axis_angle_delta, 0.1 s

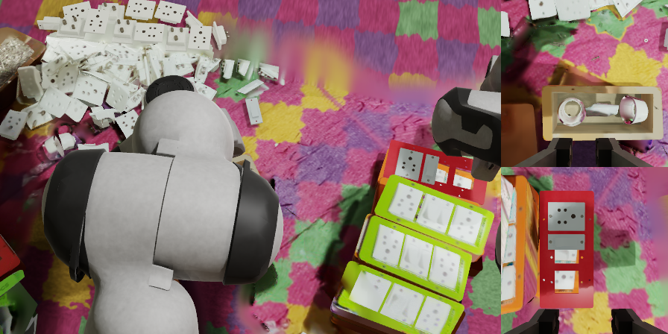R 624 -251 166, 0 0 -100, 99 -11 0, 39. L 496 246 135, 2 -2 -100, 48 -88 3, 18. Camera -14 59 1318, 41 6 -91, 15 -99 0

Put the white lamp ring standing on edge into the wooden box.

right position: 0.0 0.0 0.0; gripper: 4.0
left position: -0.3 0.0 0.1; rotation: 0.68 0.69 0.23 2.1; gripper: 1.8
